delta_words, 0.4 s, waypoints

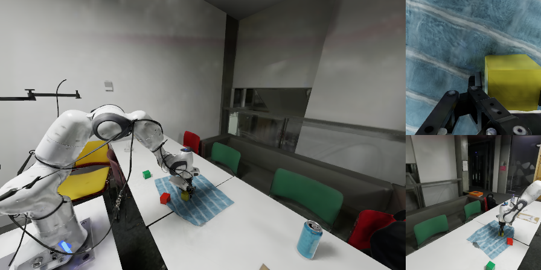R -93 682 742, 0 100 0, -84 0 54, 56. Camera 708, 1 31 95, 100 -3 0

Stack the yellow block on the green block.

R left 3 up 4 near 2 tipleft 1 close 47
